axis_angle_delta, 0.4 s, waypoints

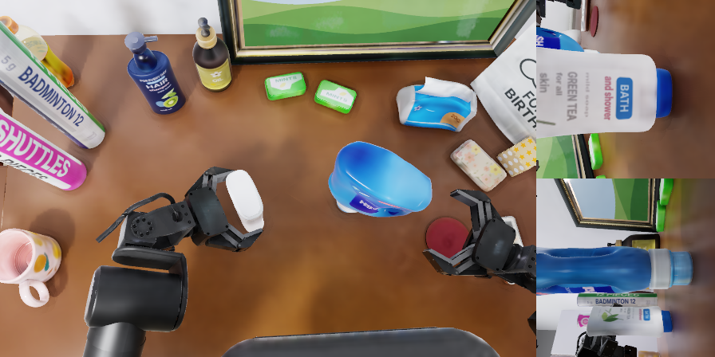R 263 -233 166, 51 86 1, -86 51 1, 107. L 299 70 134, 37 -79 -49, 91 42 0, 107. Camera 154 43 827, 26 0 -97, -1 -100 0

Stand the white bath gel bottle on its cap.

right position: 0.0 0.0 0.0; gripper: 10.7
left position: -1.2 3.2 2.8; rotation: -0.68 0.43 0.59 0.7; gripper: 10.6
